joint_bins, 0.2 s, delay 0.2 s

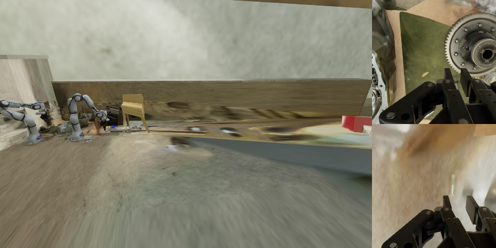R joints -70 6 0 -150 -5 149 15, 127 -686 64, -9 10 -99, 99 14 -8, 27. L joints -58 -54 54 -159 45 113 -41, 331 283 214, 0 0 -100, -1 100 0, 17. Camera -2819 -1555 1229, 92 -17 -36, -19 -98 0

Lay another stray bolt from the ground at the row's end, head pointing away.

128 132 128 125 127 135 130 77 128 128 128 128 128 128 128 50
